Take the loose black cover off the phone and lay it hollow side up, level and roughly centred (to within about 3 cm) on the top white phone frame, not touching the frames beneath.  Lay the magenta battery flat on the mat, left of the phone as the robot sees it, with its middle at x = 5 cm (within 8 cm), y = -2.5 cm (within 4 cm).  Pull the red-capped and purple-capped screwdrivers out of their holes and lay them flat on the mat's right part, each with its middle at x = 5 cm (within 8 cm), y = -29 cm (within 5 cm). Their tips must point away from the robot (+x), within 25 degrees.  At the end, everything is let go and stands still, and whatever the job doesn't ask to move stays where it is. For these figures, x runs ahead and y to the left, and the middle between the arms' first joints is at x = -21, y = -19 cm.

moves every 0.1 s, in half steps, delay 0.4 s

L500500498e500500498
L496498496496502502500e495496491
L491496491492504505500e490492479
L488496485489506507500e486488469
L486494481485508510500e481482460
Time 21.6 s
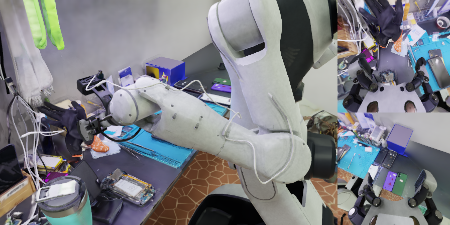C530 R566569565419558510512500599121e654572502 L448600408443559557570499571121e556584354

L482490480483510512500e477476452
L477486478479512514500e470470445
L475484479478516517500e463462440
L474482485476520517500e459456436
L472480487472520517500e451448437
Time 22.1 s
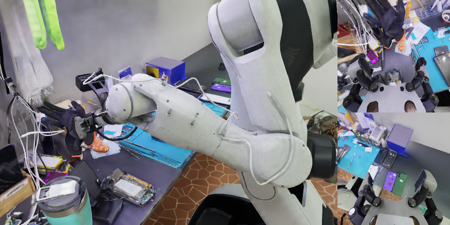C530 R566569565419558510512500599121e654572502 L445598406442560555573508568121e554582349

L473474495472524519500e447440438
L476474503472528519500e443430440
L477474509470532519500e435422445
L482474518468534520500e430416453
L485476528468538520500e425410462
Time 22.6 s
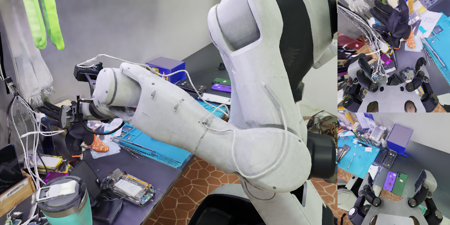C530 R566569565419558510512500599121e654572502 L439593402441562552579532552121e543572334

L492480539470542517500e420404473
L499484546470542515500e418400485
L508490555467546514500e413400500
L517496560467550512500e413400514
L525504566469550510500e415400528
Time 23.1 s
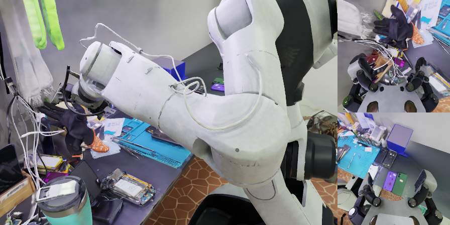C530 R566569565419558510512500599121e654572502 L434585408446566553581558511121e524550321

L536512566469550508500e416402542
L546522567468552506500e420408555
L556530568470554503500e421414569
L563534561470552501500e428420578
L569536555470552499500e435430588
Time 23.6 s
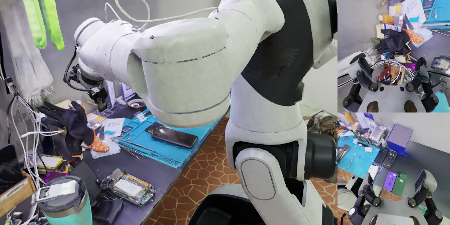C530 R566569565419558510512500599121e654572502 L438583424462575554568563461121e502525324

L576542548470552497500e440440597
L579546541470550497500e449448602
L582546535471548495500e456456608
L584546529473546493500e466464606
L583546519473544493500e474474606
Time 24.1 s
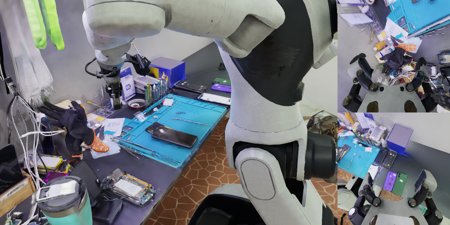C530 R566569565419558510512500599121e654572502 L454591440485588545537547420121e484504343

L582544511475542493500e481482601
L577540505477538495500e487486596
L572536500477536495500e492492591
L568534496479532494500e497496585
L560530495483528494500e500500574
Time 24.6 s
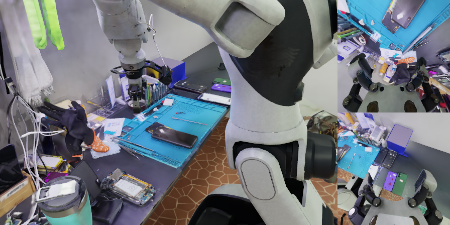C530 R566569565419558510512500599121e654572502 L475602447505597524501524403121e474494369

L552524494485526494500e503502564
L544520493487520495500e504504554
L534516494490516497500e505504544
L526510495492512497500e504504532
L514506498496506498500e502502518
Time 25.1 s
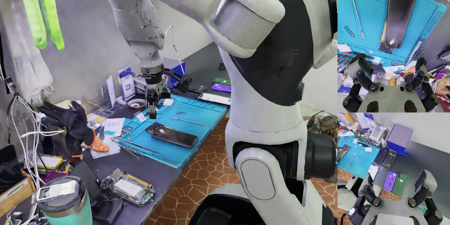C530 R566569565419558510512500599121e654572502 L492611447514599503473507404121e473492390

L506502499e501502508
hold
hold
hold
hold
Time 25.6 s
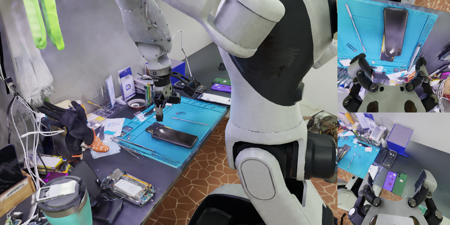C530 R566569565419558510512500599121e654572502 L499614445517598494463501407121e474493398

L500512500503502508481
L498524500508504515481
L503536494513506523488
L503546492515504528500e501516530
L509552487513506529500e501526542
L505550487511508529500
L509532489508504513500
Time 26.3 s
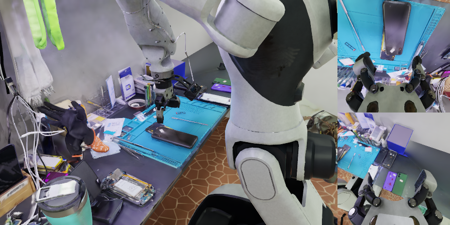C530 R566569565419558510512500599121e654572502 L498617446507600499461502408103e474494400

L509528489503502506500
L500528496505502509500
L504530496503502510500
L504522496503500506500
L502518498
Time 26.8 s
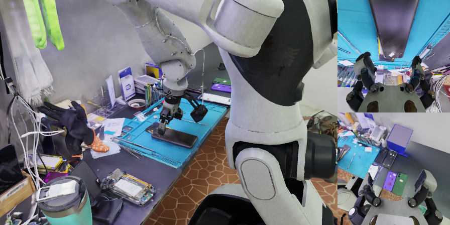C530 R566569565419558510512500599121e654572502 L498627445486598511457504410102e473501407

L498516498
L498514500500502502500e506506521
L500514500e509504523
L498510498
L496508500
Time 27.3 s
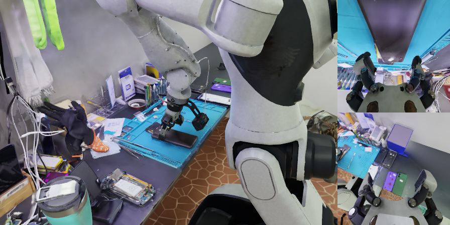C530 R566569565419558510512500599121e654572502 L498632445481597514456505410102e473507410

L498510500
L498508500
L498504500e505498511
Le505496511
L496500500
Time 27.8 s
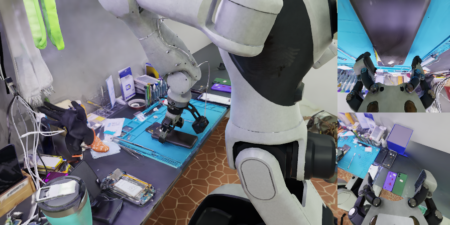C530 R566569565419558510512500599121e654572502 L499635445481597514456504410102e474508413

hold
hold
hold
hold
L500500500500500500463
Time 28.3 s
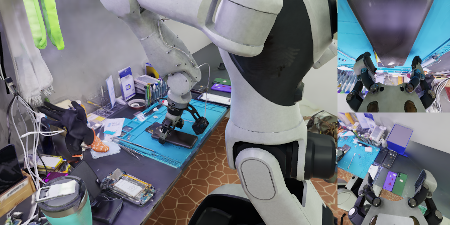C530 R566569565419558510512500599121e654572502 L499636445480597515456504411102e474508415

L500500500500500500463
L500500500500500500475
L500500500500500500484
L500500500500500500484
L500500500500500500484
L500480500500498498490
L500462500
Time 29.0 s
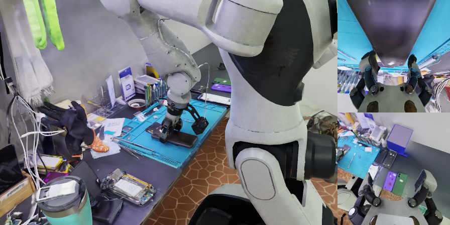C530 R566569565419558510512500599121e654572502 L498636445480597515456504411081e474507414

L497448510506490485490
L498442514509480473490
L488448519511476473490
L492460519513478472490
L492470517511478471490
L489476513509478471490
L487478513511476473490
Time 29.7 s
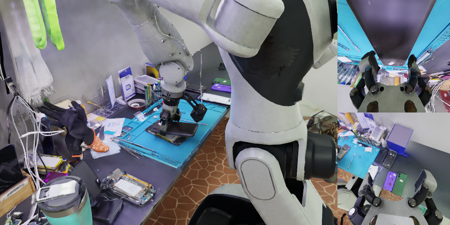C530 R566569565419558510512500599121e654572502 L498626445493599515466512407081e473499404

L489480513511476471490
L489482511509478471490
L489484511509478471490
L491486511509476471490
L491486511509476469490
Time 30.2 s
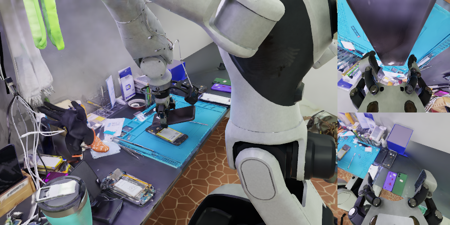C530 R566569565419558510512500599121e654572502 L498619449516595525491527404081e471496388

L493486511509478469490
L491486509509476471490
L493486509509476471490
L493486509509478469490
L493486509509478469490
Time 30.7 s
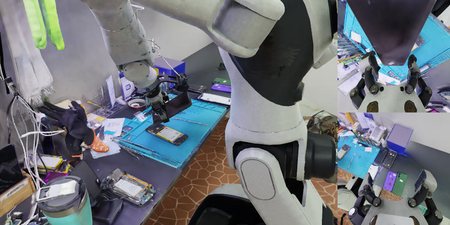C530 R566569565419558510512500599121e654572502 L496614452536585538518533407081e471500377

L493486511509478471490
L495486511509478471490
L493486511509478469490
L493486511509478469490
L493486511509478471490
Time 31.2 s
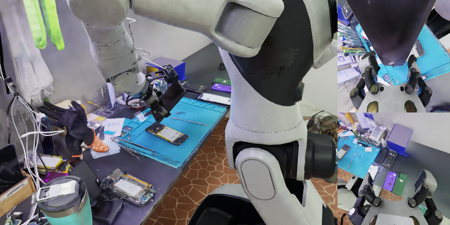C530 R566569565419558510512500599121e654572502 L495610455549570553546531417081e470506370

L495484511509478469490
L493484511509478469490
L493484511509478471490e498512502
L495482511507478469490e497508508
L497488506505482473490
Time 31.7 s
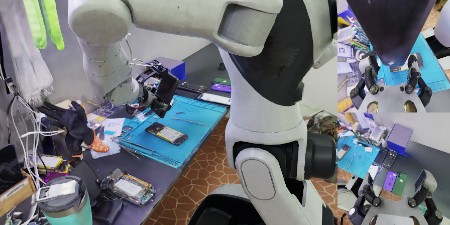C530 R566569565419558510512500599121e654572502 L493605458554550568569521430081e470512366

L496490504505484477490
L496494504504488483490
L498494504503492490490e496494519
L500496502501496494490e496490519
L504502498
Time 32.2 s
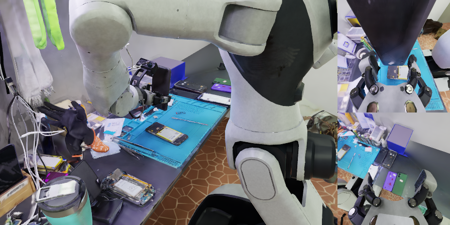C530 R566569565419558510512500599121e654572502 L492600461550531581584505446081e470516365

hold
hold
hold
R496498500e500498504
R486492502502496502500e504492514
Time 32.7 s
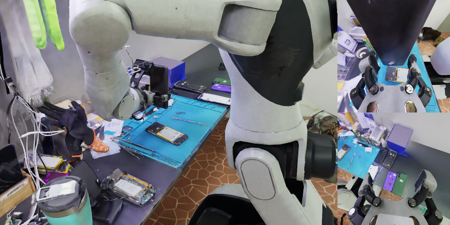C530 R566569565419558510512500599121e654572503 L491599462548526584587500451081e469516367

R470486501502492502500e507482527
R456482501504490502500e511472541
R442476501504486504500e510464553
R429474494504482504500e507454566
R416476487504480504500e504446574
R405480478505476506500e497438581
R398486467505474506500e488430586
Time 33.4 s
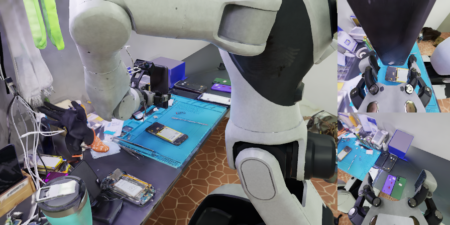C530 R558565566417555507507497600121e655568509 L491599462548526584587500451081e469516367

R392492456502472504500e474426591
R387500440502470502500e460422593
R385510428500470502500e446420591
R389522412498468502500e431422586
R396534399498466502500e418426580
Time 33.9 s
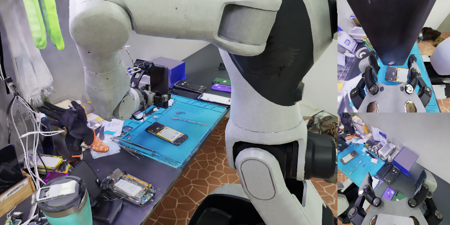C530 R534558560413549492487493599121e653553529 L491599462548526584587500451081e469516367

R405542386496464502500e405430571
R418550376496464502500e394438560
R433556369494464501500e387448549
R449558365494464501500e381454537
R461556366492466503500e380462526
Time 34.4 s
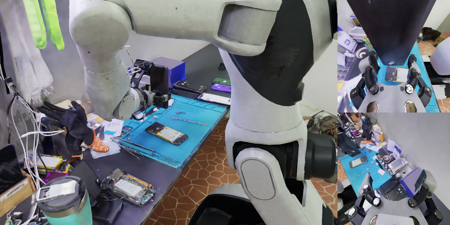C530 R506560539416544468460491591121e637534550 L491599462548526584587499451081e469516367

R479560364490466501500e381472515
R493558368492468501500e386482505
R504552375490470501500e393488496
R513546386490472501500e402494491
R519540401492474501500e416500485
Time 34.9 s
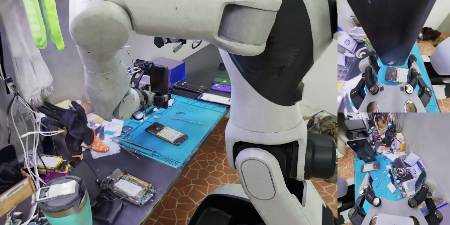C530 R491570509427538443437494577121e611522561 L491599462548526584587499451081e469516367

R521532415492478501500e428502484
R521526433492482501500e442502484
R519520452494488501500e458502489
R509512475498494498500e477502493
R505506489e492502497
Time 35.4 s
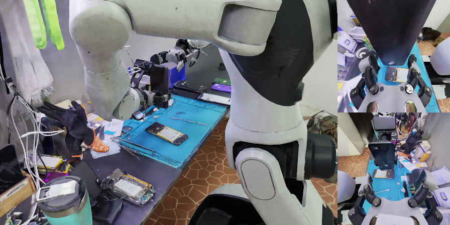C530 R492582476445529422418498557121e584519560 L491599462548526584587499451081e469516367

hold
hold
hold
hold
L508500515
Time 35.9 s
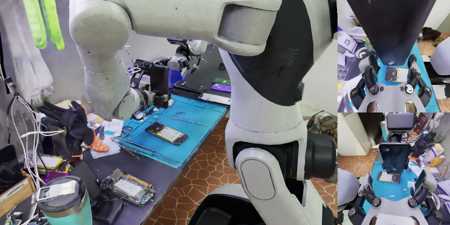C530 R495585467452526417414500550121e576519558 L491599462548526584587499451081e469516367

L515500526502500502490
L517500528504500502490
L510502517e493492531
L508502513e494486535
L507502511
L508500513
L506500513
L506500513
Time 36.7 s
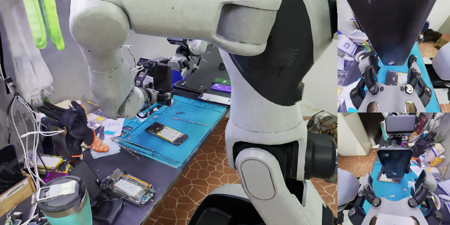C530 R495585467452526417414500550121e576519558 L494599466547524585587500451081e468517371

L505500509e497488527
L505500508e497486530
L505502508
L503500506
L500500502
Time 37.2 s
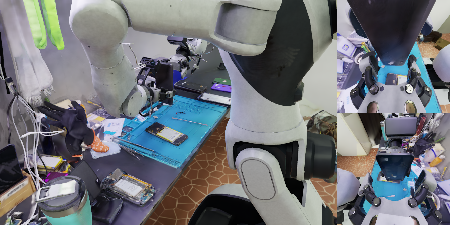C530 R495585467452526417414500550121e576519558 L496599469547524585587501451081e467516375

hold
hold
hold
hold
R500500500500500500460
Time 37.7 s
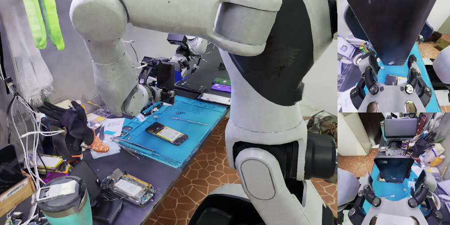C530 R495585467452526417414500550121e576519558 L497599470548524585587500451081e467514379

R500500500500500500460
R500500500500500500460
R500500500500500500475
R500500500500500500486
R500500500500500500487
R500498500500500500487 L498500500500498500520
L498500500500498500520
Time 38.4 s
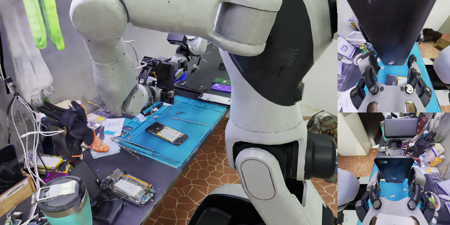C530 R495585467452527417414500550080e576519558 L497599471547525585587501451081e467514379

R507500509 L495500489500500500515
R512500521 L490500479
R510500517e506484499 L490500483e501488508
R510502517502502498490e506480499 L488502483500500502500e501486512
R516506520503504494490 L485504477498504504500
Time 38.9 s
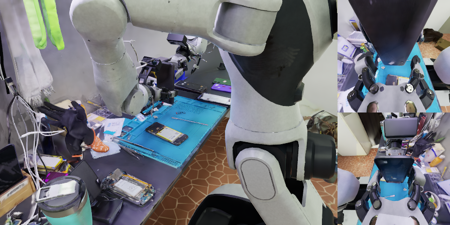C530 R495585467452527417414500550079e576519558 L496599470547525585587501451098e467514379

R519508524503506492490 L481504474496502504500
R517506522501506492490 L481502478498502504500
R516508520503508490490 L483502478499504506500
R518510518504512485490 L481504476497504508500
R520510518504512485490 L479504476495504509500
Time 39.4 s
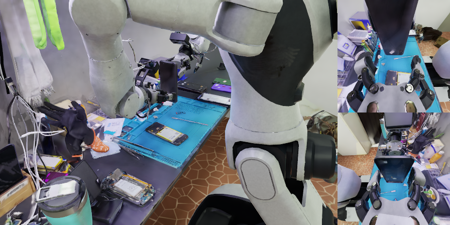C530 R499586472451529418415502552079e580516558 L494600465548526584587502450099e468511379

R518510516502510486490 L481502478495506509500
R516510518502512486490 L481502478495506509500
R516510518504512485490 L479504478495506511500
R518510516504512485490 L479504476495508511500
R516510514504510485490 L479504478495508511500
